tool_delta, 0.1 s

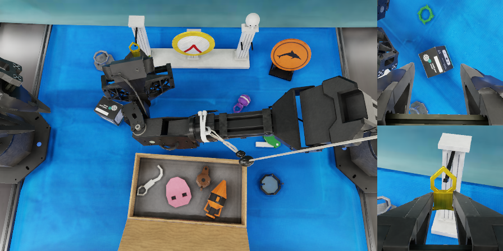R -124 544 329, -18 23 96, 98 -1 19, 17. L -277 450 146, 57 82 -9, -70 43 -57, 44. Camera 687, -1 96 28, 100 1 0

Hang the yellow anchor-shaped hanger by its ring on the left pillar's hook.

R498500501500500499483 L500500500500500500499
